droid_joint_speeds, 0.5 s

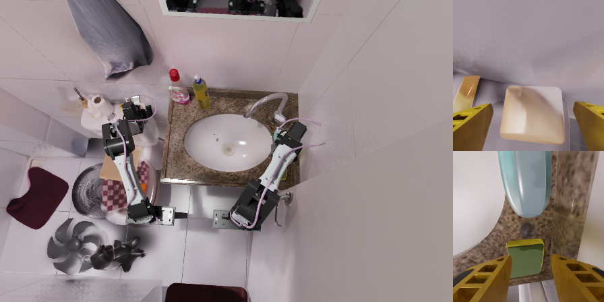R joints -30 95 70 -56 5 -31, 277 -368 252, 9 -16 -98, 0 -99 16, 43. L joints 18 155 87 29 0 6, 561 376 27, 73 24 -63, 25 -97 -8, 89. Camera 15 -142 1248, 26 1 -97, 6 -100 0

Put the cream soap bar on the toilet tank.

[0.00, 0.00, 0.00, 0.00, 0.00, 0.00, 0.54, 0.00, -0.13, -0.08, -0.06, 0.01, 0.00, 0.04]
